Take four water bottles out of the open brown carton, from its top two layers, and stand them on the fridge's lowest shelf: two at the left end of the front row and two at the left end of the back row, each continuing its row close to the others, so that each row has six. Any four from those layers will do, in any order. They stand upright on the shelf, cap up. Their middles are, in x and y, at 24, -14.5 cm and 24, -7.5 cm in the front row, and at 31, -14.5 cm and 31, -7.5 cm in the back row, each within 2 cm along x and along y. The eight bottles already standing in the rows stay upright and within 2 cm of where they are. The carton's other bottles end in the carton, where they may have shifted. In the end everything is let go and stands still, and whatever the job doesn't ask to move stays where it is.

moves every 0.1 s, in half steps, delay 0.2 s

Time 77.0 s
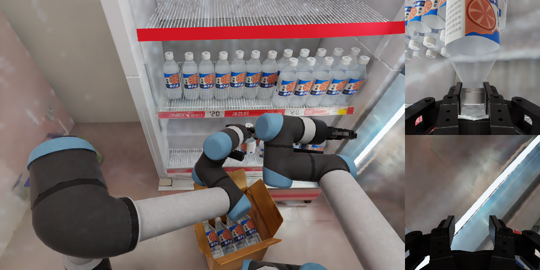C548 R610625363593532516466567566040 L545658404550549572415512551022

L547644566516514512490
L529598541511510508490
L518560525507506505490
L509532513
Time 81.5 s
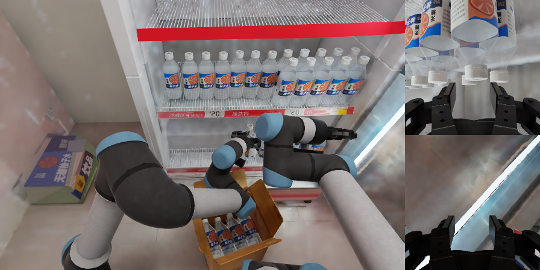C548 R610625363593532516466567566040 L554681414554543572420499560040

hold
L495492496
L479468477496504502500
L456436451492508506500
L427406419488512511500
L399388391484516513500
L378386370482518514500
L366398360482520514500
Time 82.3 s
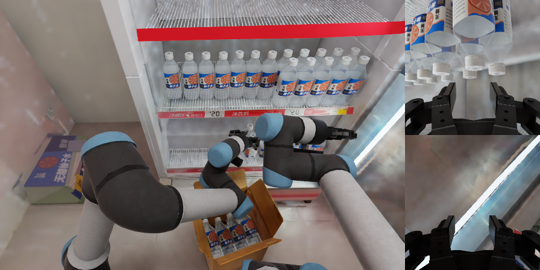C548 R610625363593532516466567566040 L549674409554546570421499562040

L372418367484518513500
L395444393487514509500
L426466426490510507500
L454482457493506504500
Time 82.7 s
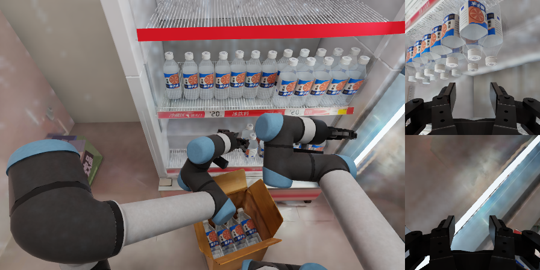C548 R610625363593532516466567566040 L535661394557554562426499568040

L475492479
L488498490
L494500497
hold
